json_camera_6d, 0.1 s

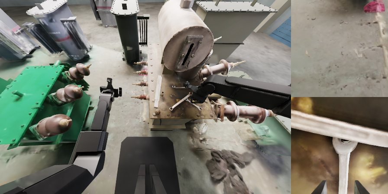R 307 24 522, 0 51 86, 66 -65 38, 25. L -253 -67 643, -12 -44 89, 99 6 16, 99. Base. Camera 497, 1 -51 -86
{"right": {"position": [0.307, 0.024, 0.522], "rotation": [-0.753, -0.566, 0.336, 0.658, -0.648, 0.383], "gripper": 0.025}, "left": {"position": [-0.253, -0.067, 0.643], "rotation": [0.124, -0.896, -0.427, 0.985, 0.060, 0.159], "gripper": 0.099}, "base": [0.000, 0.000, 0.000]}

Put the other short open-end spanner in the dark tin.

{"right": {"position": [0.307, 0.023, 0.523], "rotation": [-0.753, -0.565, 0.336, 0.658, -0.648, 0.384], "gripper": 0.025}, "left": {"position": [-0.253, -0.067, 0.643], "rotation": [0.124, -0.896, -0.427, 0.985, 0.060, 0.159], "gripper": 0.099}, "base": [0.000, 0.000, -0.001]}
